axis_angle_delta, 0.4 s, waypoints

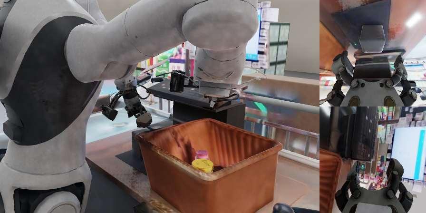R 429 -203 314, 73 64 -24, 23 10 97, 82. L 311 29 140, 26 -6 -96, 22 98 0, 120. Camera -317 -750 483, 66 70 -27, 72 -69 -1

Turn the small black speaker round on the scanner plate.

right position: 0.0 0.0 0.0; gripper: 8.3
left position: 2.2 -0.7 -6.7; rotation: 0.29 0.60 -0.75 1.3; gripper: 12.0
